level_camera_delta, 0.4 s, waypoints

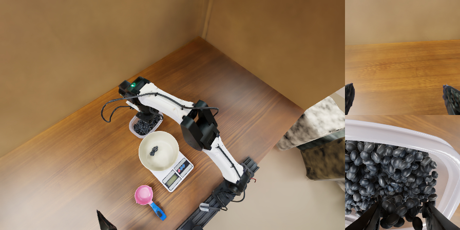R -94 693 317, 11 99 6, 52 -11 84, 40. L -273 600 -95, -58 11 81, 82 5 57, 96. Camera 766, 0 90 43, 100 0 0

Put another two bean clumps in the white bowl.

R497437489495513517498
